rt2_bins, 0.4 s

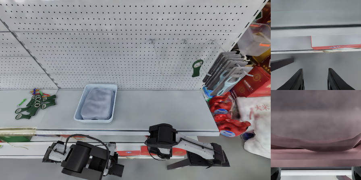R 149 -191 -240, 62 -2 -78, 2 -100 3, 87. L 36 162 -171, 51 0 -86, 0 -100 0, 31. Camera -90 -6 726, 62 1 -79, 2 -100 0

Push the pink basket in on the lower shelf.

0 128 128 128 128 128 128 26 128 128 128 128 128 128 172
